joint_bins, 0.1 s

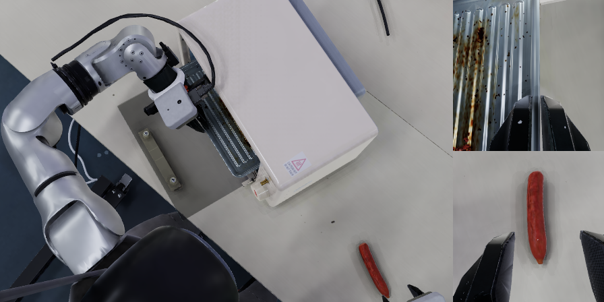R joints -4 -67 -11 2 24 10 73, 249 -235 73, 35 67 -65, 91 -41 6, 40. L joints -23 76 -19 8 -29 -27 -78, 236 172 88, 4 -71 -71, -92 26 -31, 5. Camera 69 -39 919, 19 18 -97, 69 -73 0

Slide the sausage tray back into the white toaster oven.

128 128 128 128 128 128 128 126 128 128 128 128 128 128 128 0
